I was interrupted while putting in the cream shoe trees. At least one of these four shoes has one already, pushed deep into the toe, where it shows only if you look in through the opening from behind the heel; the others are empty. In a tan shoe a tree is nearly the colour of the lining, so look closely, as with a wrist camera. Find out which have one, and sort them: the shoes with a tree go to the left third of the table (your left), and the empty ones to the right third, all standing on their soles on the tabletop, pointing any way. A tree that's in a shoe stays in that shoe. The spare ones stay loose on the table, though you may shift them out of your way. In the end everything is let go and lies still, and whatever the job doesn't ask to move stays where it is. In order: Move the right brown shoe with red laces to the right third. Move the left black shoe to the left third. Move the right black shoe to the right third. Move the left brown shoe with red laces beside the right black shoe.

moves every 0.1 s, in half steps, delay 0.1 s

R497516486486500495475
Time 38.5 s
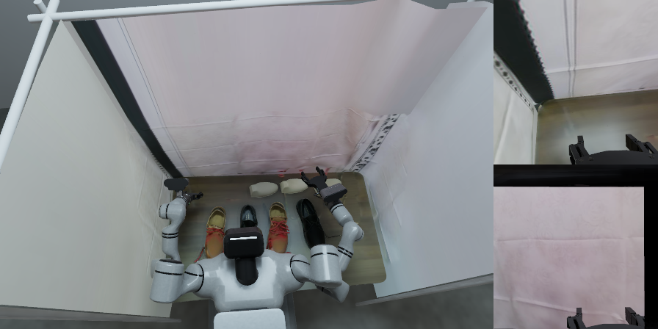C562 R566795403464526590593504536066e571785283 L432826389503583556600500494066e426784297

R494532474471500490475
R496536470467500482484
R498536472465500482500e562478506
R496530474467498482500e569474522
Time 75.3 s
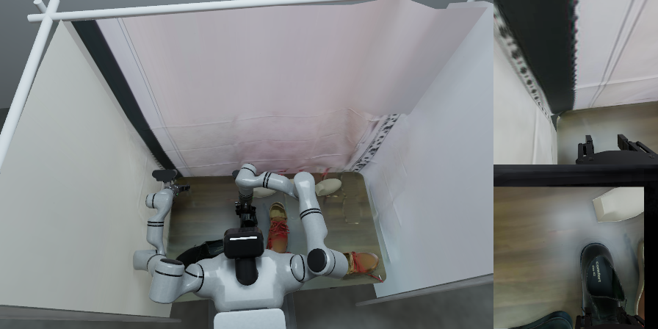C562 R496827361497599487600502494040e547735354 L418826399503583555600500494042e412776303

R525504515502488498500
R521508511502492498500
R519512511502492498500
R517512509500492498500
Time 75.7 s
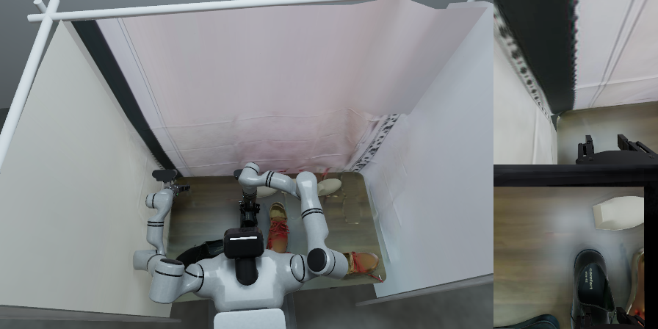C562 R500828364499599488600501504040e549735355 L418826399503583555600500494042e412776303

R513510509500494500500
R512510507502494500500
R514510507502494498500
R512508507502494498500
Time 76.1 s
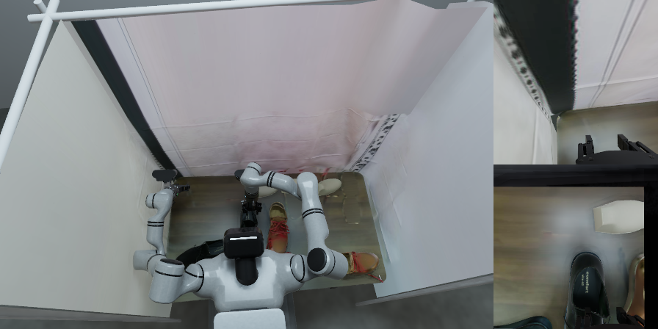C562 R502830365500599489600501509040e550736354 L418826399503583555600500494042e412776303

R508506506
R504504502
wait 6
R504518502
R508534502
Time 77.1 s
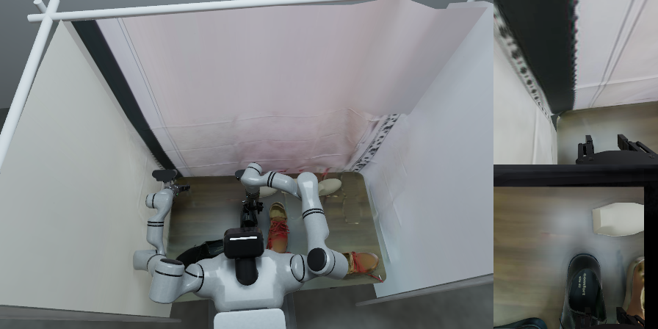C562 R504832366501599490599500511040e550737354 L418826399503583555600500494042e412776303

R508550498
R502554494
R500548492
R500538494
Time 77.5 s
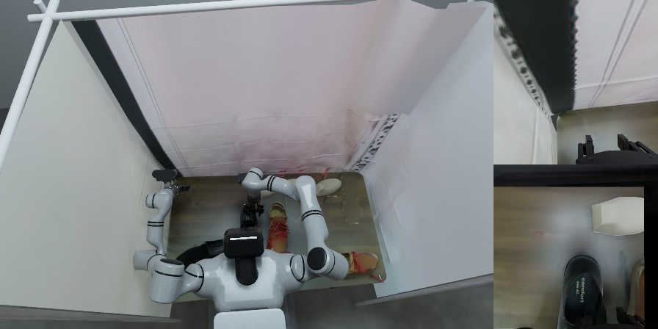C562 R505841366501599490599500511040e549742353 L418826399503583555600500494042e412776303

R500530496
R500526496
R500520496
R500516496
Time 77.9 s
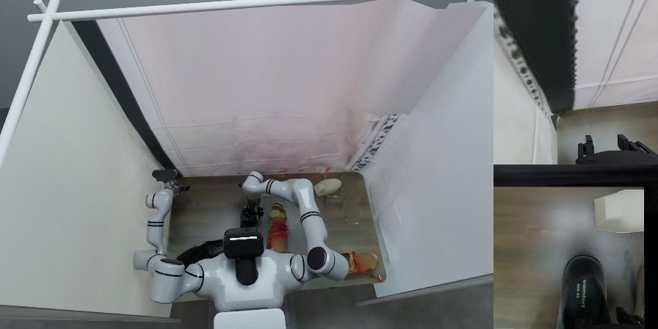C562 R505847365501599490599500511040e548746352 L418826399503583555600500494042e412776303

R500514498
R500514498
R500516498
R500514498
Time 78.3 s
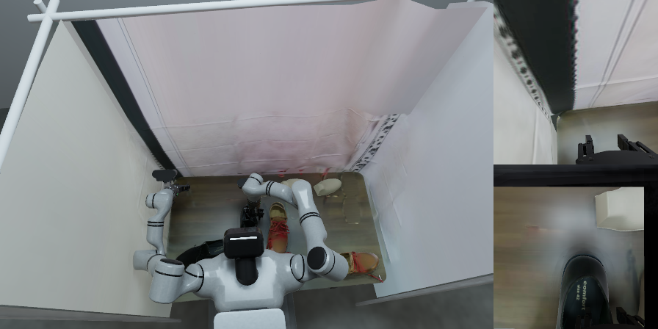C562 R505850365501599490599500511040e547747351 L418826399503583555600500494042e412776303

R502506500
hold
hold
hold
R500500500500500500460
